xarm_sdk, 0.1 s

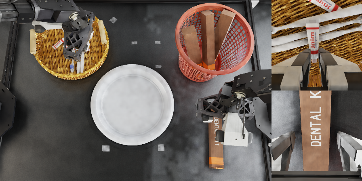R -22 -250 18, -20 1 -98, 5 100 0, 57. L 214 162 37, 0 0 -100, 97 -26 0, 9. Camera -155 2 803, 28 -1 -96, 0 -100 1
right.set_servo_cartesian([-21.6, -249.6, 17.8, -179.7, -11.7, 176.9])
right.set_gripper_position(751)
left.set_servo_cartesian([213.5, 162.4, 36.6, -179.8, 0.0, 74.8])
left.set_gripper_position(125)

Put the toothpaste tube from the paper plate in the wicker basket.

right.set_servo_cartesian([-21.4, -249.4, 17.9, -179.7, -11.7, 176.9])
right.set_gripper_position(706)
left.set_servo_cartesian([213.5, 162.5, 36.5, -179.8, 0.0, 74.8])
